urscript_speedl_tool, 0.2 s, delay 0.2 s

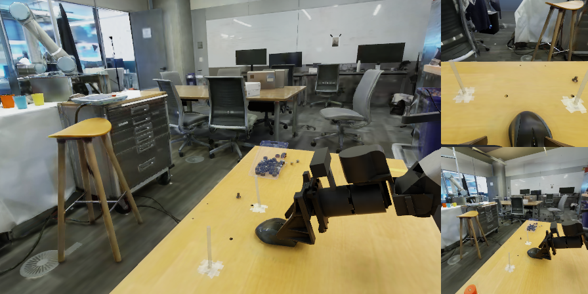R 129 352 487, -85 33 41, 43 0 90, 74. Camera 406, -1 32 95, 100 4 0

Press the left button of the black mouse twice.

speedl(in_tool([-0.087, 0.001, -0.015, 0.00, -0.35, 0.00]), a=5)
rq_move(0)
